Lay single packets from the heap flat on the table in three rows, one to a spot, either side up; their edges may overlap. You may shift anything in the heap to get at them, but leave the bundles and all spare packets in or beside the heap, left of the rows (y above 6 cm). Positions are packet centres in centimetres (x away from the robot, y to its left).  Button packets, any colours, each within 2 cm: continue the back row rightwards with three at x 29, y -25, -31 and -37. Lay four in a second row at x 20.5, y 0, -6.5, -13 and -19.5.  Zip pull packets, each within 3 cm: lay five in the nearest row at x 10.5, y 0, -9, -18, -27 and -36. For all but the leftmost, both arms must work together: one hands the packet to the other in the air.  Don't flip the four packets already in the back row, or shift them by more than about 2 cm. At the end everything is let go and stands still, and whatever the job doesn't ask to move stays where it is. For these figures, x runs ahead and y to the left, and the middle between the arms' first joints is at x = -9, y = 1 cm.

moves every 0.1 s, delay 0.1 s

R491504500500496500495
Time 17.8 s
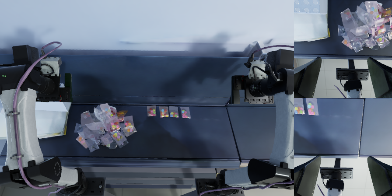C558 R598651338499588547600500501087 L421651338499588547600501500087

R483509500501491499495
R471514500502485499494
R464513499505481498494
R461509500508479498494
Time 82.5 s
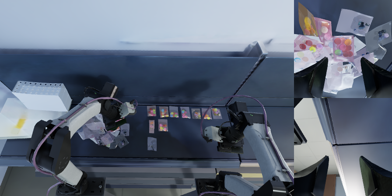C558 R600700308499600499510501600058 L464713337530595506527498404062

L503515507503499499500
L505512512505499498500
L505513511504499498500
L504511510503499499500
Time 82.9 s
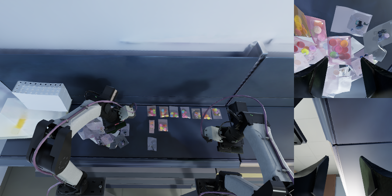C558 R600700308499600499510501600058 L464717336530595507527498404062

L504508510
L504507509
L503507508
L503507506
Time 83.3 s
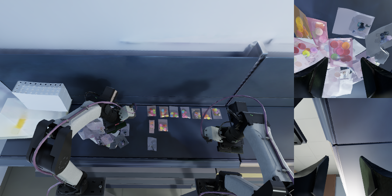C558 R600700308499600499510501600058 L464717337531595508527500404062

L503507506
L502507505
L501508503
L501508501
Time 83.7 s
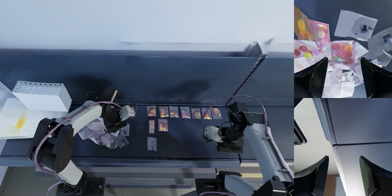C558 R600700308499600499510501600058 L465719339531595509527500404062

L500509500
L500508500
L501505501
L501502501
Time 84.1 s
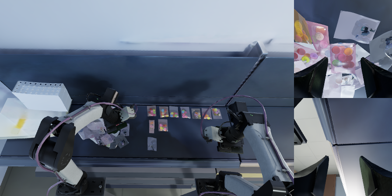C558 R600700308499600499510501600058 L465721339531595509527500404062

hold
hold
L500500499500500500495
L500500499500500500495
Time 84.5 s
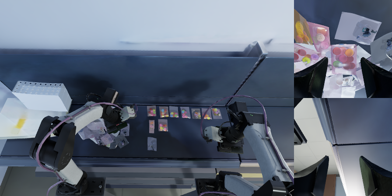C558 R600700308499600499510501600058 L465721339531595510528501404061

L500500499500500500494
L500499500500500500494
L500499500500500500494
L500499500500500500494
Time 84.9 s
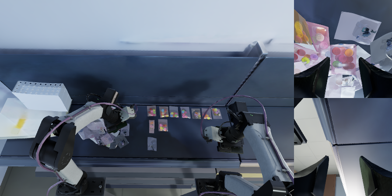C558 R600700308499600499510501600058 L465721339531595509528500404052

L500499500500500500494
L500499500500500500494
L500499500500500500494
L500499500500500500494
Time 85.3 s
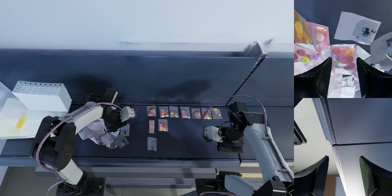C558 R600700308499600499510501600058 L465721339531595509528500404046

L500499500500500500495
L500499500500500500495
L500499500500500500507
hold
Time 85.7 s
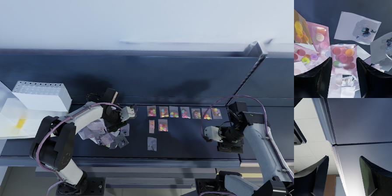C558 R600700308499600500510501600058 L465721339531595509528500404045

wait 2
L501490501
L501480501
L507468502501497499500
L512458503501495499500
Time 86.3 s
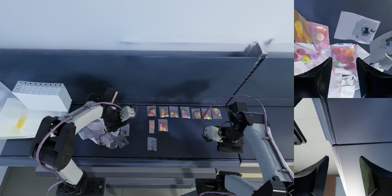C558 R600700308499600500510501600058 L465719339531595509529500404045

L523462503502489498500
L532471500501485498500
L536484499501481498500
L537490501501478499500
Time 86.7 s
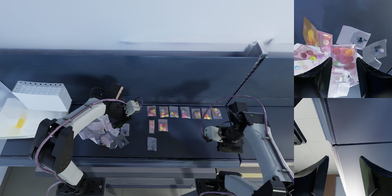C558 R600700308499600500510501600058 L475711339533594512537499407045

L538493507502476498500
L540495513504475498500
L542498516505474498500
L542499517506474498500
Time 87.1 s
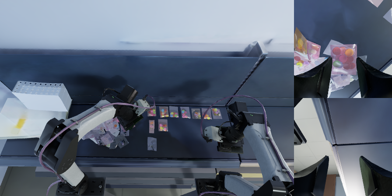C558 R600700308499600500510501600058 L487711337530594517555498416045

L543498518506474497500
L543497519507474497500
L543497519508474497500
L544497517508474497500
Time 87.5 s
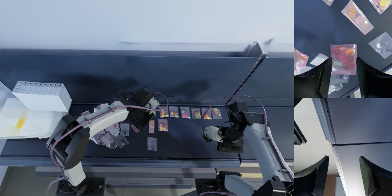C558 R600700308499600500510501600058 L501711338527593525571498429045

L544498517508474497500
L544498517508474497500
L542498517508474497500
L541498515507474498500
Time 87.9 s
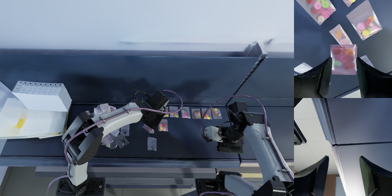C558 R600700308499600500510501600058 L516712340524591534584498446045

L538499513507474499500
L536501511506474501500
L530503508505476502500
L526504507505477503500
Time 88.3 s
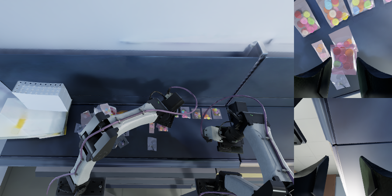C558 R600700308499600500510501600058 L531711342519589542593497464045

L520504506505479503500
L518503506505480504500
L514504506504482504500
L512505506504484505500
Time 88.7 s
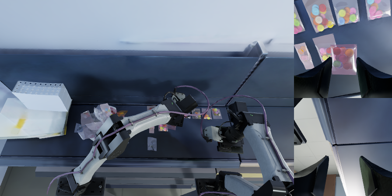C558 R600700308499600500510501600058 L541711343513587547598496481045

L509509504504485506500
L507513503504486506500
L502519502503488506500
L497522502503491506500
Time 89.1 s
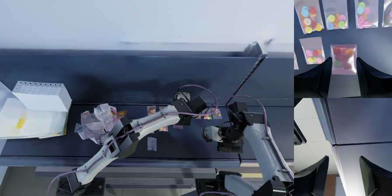C558 R600700308499600500510501600058 L548713343508587549600495492045

L494522503503493506500
L495518505504494505500
L495514505504496505500
L495514504504497504500
